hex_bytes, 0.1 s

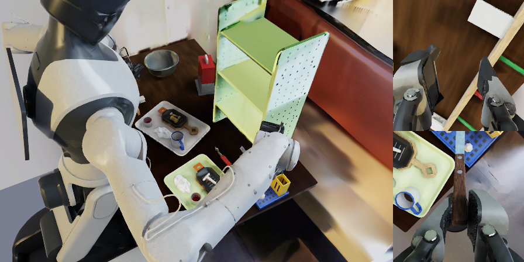R 213 794 519, 13 91 39, 95 0 -32, 15. L -307 973 1139, 42 91 3, -60 30 -74, 35. Camera 1077, 0 76 65, 100 0 0

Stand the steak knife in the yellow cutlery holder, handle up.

89D84C7EE7BD742865FFF7AA8117DA76F77288EB7B
